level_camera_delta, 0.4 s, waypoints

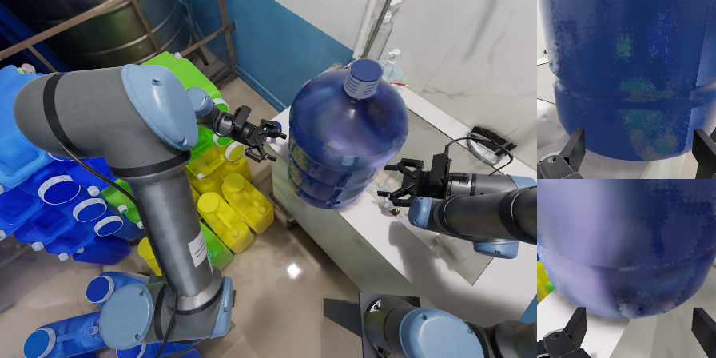R 315 688 305, -81 49 34, 39 0 92, 88. L 15 688 425, 91 17 -38, -38 0 -92, 87. Camera 1156, -4 91 42, 100 4 0

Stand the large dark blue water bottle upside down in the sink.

R490504500 L507504493500500500501
